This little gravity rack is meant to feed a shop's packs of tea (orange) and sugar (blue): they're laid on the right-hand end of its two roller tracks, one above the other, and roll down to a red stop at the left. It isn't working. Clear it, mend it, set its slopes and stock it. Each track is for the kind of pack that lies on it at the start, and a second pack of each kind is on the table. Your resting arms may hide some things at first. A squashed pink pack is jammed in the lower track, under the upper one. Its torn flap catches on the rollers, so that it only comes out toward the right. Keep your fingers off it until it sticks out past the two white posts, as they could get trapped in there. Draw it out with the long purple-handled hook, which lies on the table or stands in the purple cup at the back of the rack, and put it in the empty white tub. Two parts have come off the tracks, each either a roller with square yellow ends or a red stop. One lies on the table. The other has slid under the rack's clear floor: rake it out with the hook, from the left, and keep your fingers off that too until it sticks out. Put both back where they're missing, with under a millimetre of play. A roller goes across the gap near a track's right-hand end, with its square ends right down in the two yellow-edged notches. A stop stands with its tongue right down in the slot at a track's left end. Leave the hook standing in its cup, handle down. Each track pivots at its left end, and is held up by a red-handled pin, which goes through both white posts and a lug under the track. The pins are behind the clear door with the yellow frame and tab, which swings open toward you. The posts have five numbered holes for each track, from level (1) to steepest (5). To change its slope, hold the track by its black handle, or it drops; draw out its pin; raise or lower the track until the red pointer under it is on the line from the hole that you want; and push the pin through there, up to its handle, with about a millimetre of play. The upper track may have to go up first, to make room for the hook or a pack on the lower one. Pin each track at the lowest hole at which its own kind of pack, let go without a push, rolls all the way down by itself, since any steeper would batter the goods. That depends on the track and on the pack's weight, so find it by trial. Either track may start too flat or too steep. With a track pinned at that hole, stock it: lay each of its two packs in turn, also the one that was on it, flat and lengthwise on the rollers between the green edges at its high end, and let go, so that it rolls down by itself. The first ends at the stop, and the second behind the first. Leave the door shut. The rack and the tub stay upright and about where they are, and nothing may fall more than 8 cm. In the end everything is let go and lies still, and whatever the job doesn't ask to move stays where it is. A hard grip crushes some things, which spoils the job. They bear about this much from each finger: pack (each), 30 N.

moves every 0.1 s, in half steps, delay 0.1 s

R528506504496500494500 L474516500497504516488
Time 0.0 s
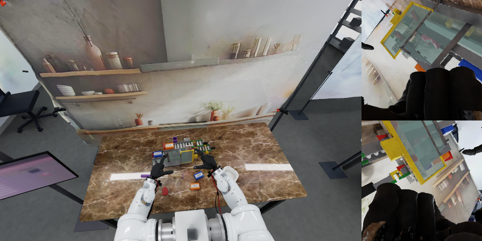C549 R522758383401513510492516402096e593744270 L473764375591525532467496594100e421744251

R558512508495502488500 L448532498494510532488
R591518517493504481500 L412548501490514549483
R609522518492504479500 L396560500489518559487
R621526521490504477500 L388562501489518563483
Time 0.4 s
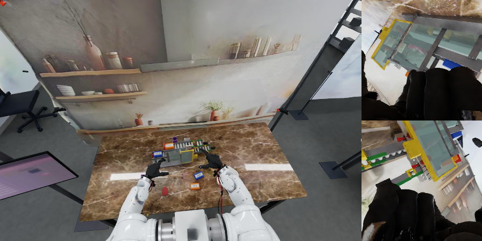C549 R535760385403523511492513401096e599741270 L462773374584550522477495597077e413739253

R619526519490504475500 L388562501487518563487
R619526519490504475500 L390562501487518563483
R619526519490504477500 L392562500487520563488
R621526521490504475500 L418554500490516549490
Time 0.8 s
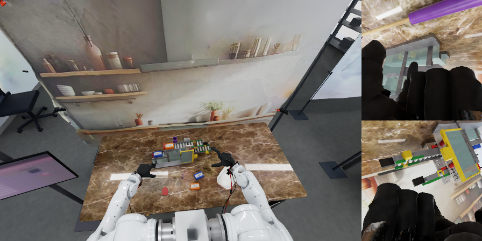C549 R558766388409539510492507401096e609733272 L439786373554584506493497600050e400731259

R621524521490504475500 L442546502493510534495
R603518518492504479500 L474536498497504516500
R587516517493504483500 L490526499
R561512511495502490500 L500514500
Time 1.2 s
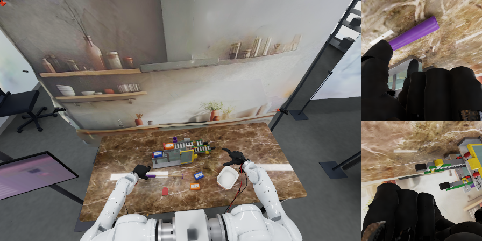C549 R580770392416554509490501400096e616727276 L429795373536593500499500600041e397728263

R545508510497502492500 L502506500
R522504504
R508502501
hold
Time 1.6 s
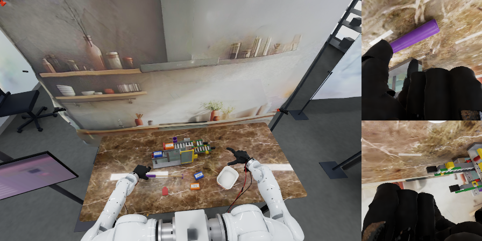C549 R587772394419558509489500401096e617725278 L429796373536593500499500600041e398729264

hold
L500512502500502500500
L500524504
L500532502
L502534500
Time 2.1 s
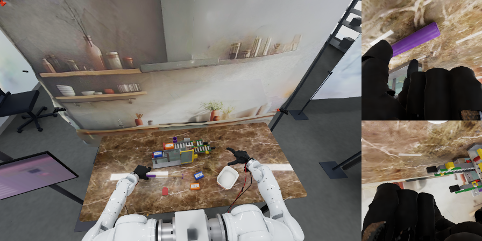C549 R587772393419558509489500401096e617725278 L429799374536593500500500600041e399730265

L502528500498502500490
L500522500498502500490
L498510502500500500467
L500506500500500500470
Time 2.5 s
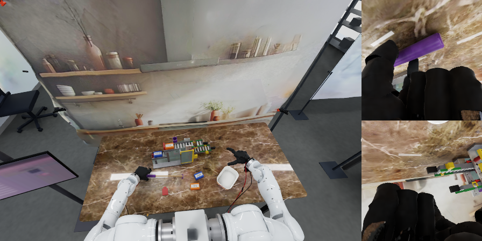C549 R587772393419558509489500401096e617725278 L429804374536593499501500600025e401732266

L500502500500500500486
L500502498500500500486
L500502498500500500486
hold
L500486498
L500470498
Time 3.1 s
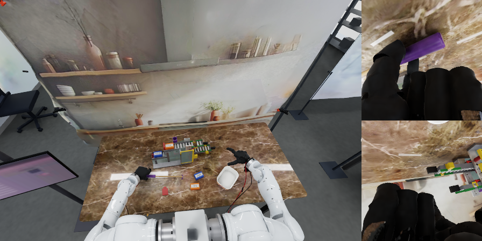C549 R587772393419558509489500401096e617725278 L429804374536593500501500600018e401732266

L485458485502494500490
L470456468502490500490
L448476452500484502490
L428490448500478502490
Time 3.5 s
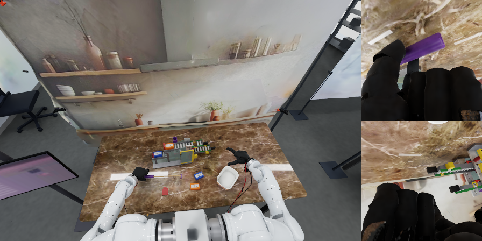C549 R587772393419558509489500401096e617725278 L427798370536593501497500600018e397728261

L393498460500476502490
L368500474500476502490
L357498485500474504490
L364498490500474502490
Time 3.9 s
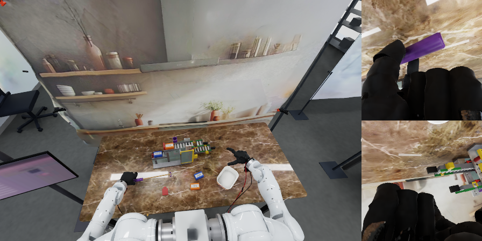C549 R587772393419558509489500401096e617725278 L404797362535593508479500598018e393720253

L362496497500474502490
L355496505500474502490
L375492528502474502490
L400490548502474502490
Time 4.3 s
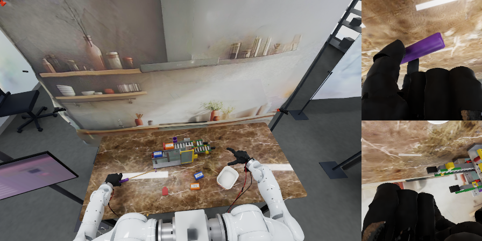C549 R587772393419558509489500401096e617725278 L377798362532594512461501592018e391719254

L450492554502482500490
L482492553502490500490
L507492537
L516492523
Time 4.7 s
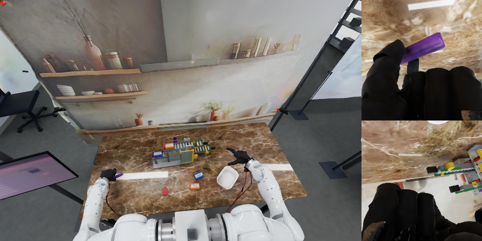C549 R587772393419558509489500401096e617725278 L368798370530594515452501588018e393722262

L513496511
L506496506
L500496504
L500496504
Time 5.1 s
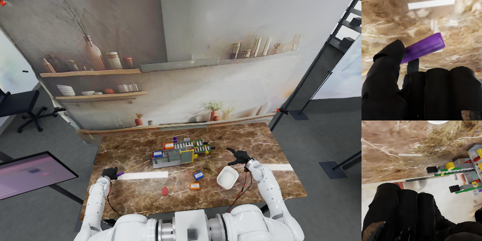C549 R587772393419558509489500401096e617725278 L370797372530594516451501587018e393723263

L500496504
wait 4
L516498503498498500490
L532498506498496498490
L557498510
L569500509
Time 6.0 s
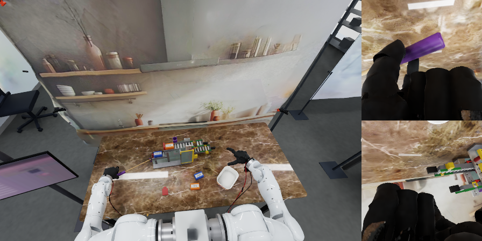C549 R587772393419558509489500401096e617725278 L374796373530594516449501586018e394724263

L568500525500508498490
L559504539498516500490
L550498554500520500490
L548496560502520498490
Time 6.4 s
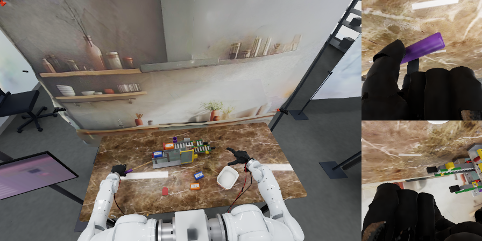C549 R587772393419558509489500401096e617725278 L387797379531594513456502590018e396727266

L550498558502518498490
L552498554500518500490
L561498547500514500490
L565496541500510500490
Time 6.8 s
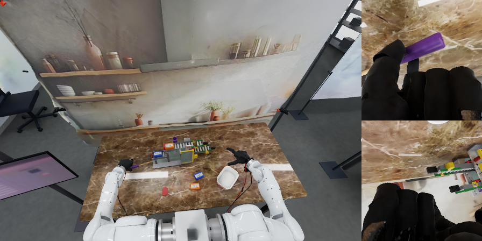C549 R587772393419558509489500401096e617725278 L396797389533594509467502594018e399729275

L570500531500508500490
L572498530502506498490
L574498526500506498490
L572500524
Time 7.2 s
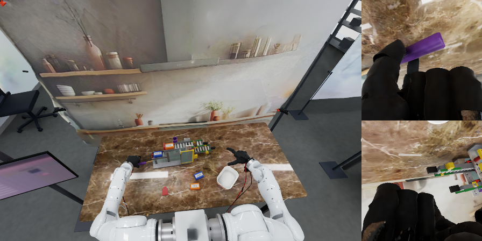C549 R587772393419558509489500401096e617725278 L411797396533594508473502596018e404732281

L561498519500504500490
L551498514
L535498511
L527500508502502498490
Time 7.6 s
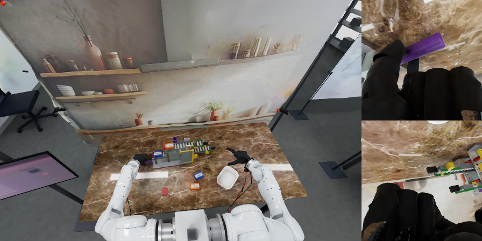C549 R587772393419558509489500401096e617725278 L422797400533594507474502597018e407735284

L514506503500502500490
L504512500500502502490
L500512500
L500512498500500502490
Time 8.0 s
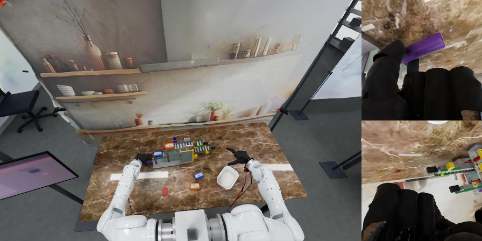C549 R587772393419558509489500401096e617725278 L424797400533594507476502597018e409735285

L486506495
L469504492
L445502484498496500490
L433502481
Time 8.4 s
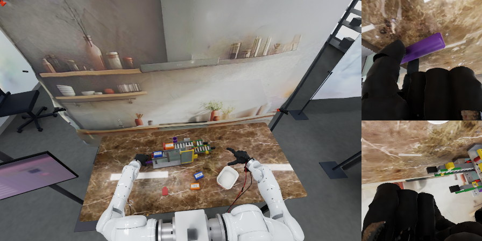C549 R587772393419558509489500401096e617725278 L421799399533594507476501597018e408735284

L429502478500496500490
L430502476500494500490
L432502473498492502490
L434502471498492502490
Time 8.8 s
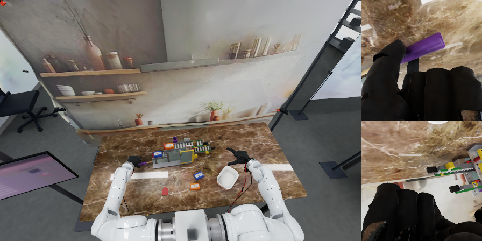C549 R587772393419558509489500401096e617725278 L410799396533594508473501596018e404733282

L436502469500492500490
L434502467500492500490
L439502459500488500490
L443500453500484500490
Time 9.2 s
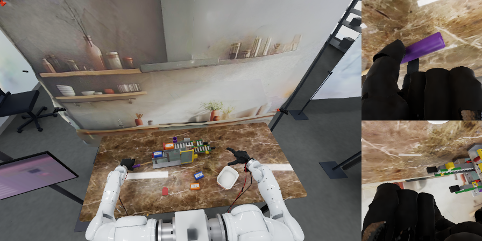C549 R587772393419558509489500401096e617725278 L396799390532594510467502594018e400730276

L452502448498484500490
L456502446498482500490
L456502446500482502490
L458502447500482502490
